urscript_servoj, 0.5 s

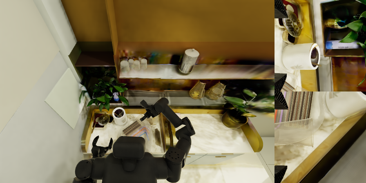R joints -60 -35 47 -98 -87 89 -25, 490 -115 148, 28 26 -92, 71 -70 2, 105. L joints 71 13 8 -148 9 -4 0, 273 232 196, 96 -14 -24, -15 -99 -3, 105. Camera -99 -36 1255, 63 -1 -77, -1 -100 0
servoj([-1.0408, -0.6194, 0.8177, -1.7160, -1.5165, 1.5541, -0.4418]) # right
rq_move(0) # right
servoj([1.2460, 0.2278, 0.1379, -2.5913, 0.1560, -0.0652, -0.0050]) # left
rq_move(0) # left

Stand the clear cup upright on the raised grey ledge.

servoj([-1.1774, -0.5882, 1.0101, -1.6097, -1.5157, 1.5203, -0.3549]) # right
rq_move(1) # right
